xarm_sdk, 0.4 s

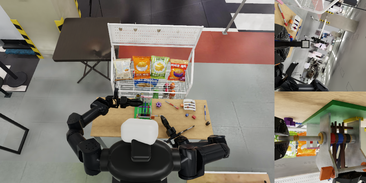R 388 -194 72, 89 45 0, 0 2 100, 11. L 450 -23 207, -5 -100 1, -95 5 32, 13. Camera -112 20 1347, 50 -1 -86, 0 -100 1
right.set_servo_cartesian([388.5, -194.1, 72.3, 90.2, 1.0, 116.5])
right.set_gripper_position(100)
left.set_servo_cartesian([450.3, -22.5, 207.0, 89.0, -71.4, -2.1])
left.set_gripper_position(115)

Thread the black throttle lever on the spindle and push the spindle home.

right.set_servo_cartesian([388.7, -190.9, 72.2, 90.2, 0.7, 116.7])
right.set_gripper_position(0)
left.set_servo_cartesian([449.9, -22.5, 207.2, 88.8, -71.3, -1.9])
left.set_gripper_position(0)
